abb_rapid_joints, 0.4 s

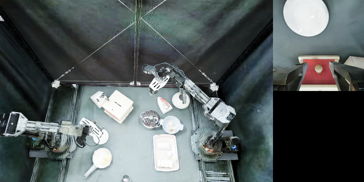R joints -44 11 -19 18 90 0, 256 -105 260, -13 29 -95, -72 63 29, 39. L joints 3 -25 55 28 46 112, 93 218 106, 35 -28 -89, 60 80 -1, 39. Camera -212 14 1232, 44 -2 -90, 1 -100 2
T_ROB_R: MoveAbsJ [-44.1,11.5,-19.2,17.6,89.6,0.1], vmax, fine, tool0;
T_ROB_R: g_MoveTo 39.4;
T_ROB_L: MoveAbsJ [2.9,-25.2,54.6,28.4,46.0,112.2], vmax, fine, tool0;
T_ROB_L: g_MoveTo 38.9;

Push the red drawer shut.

Stop;
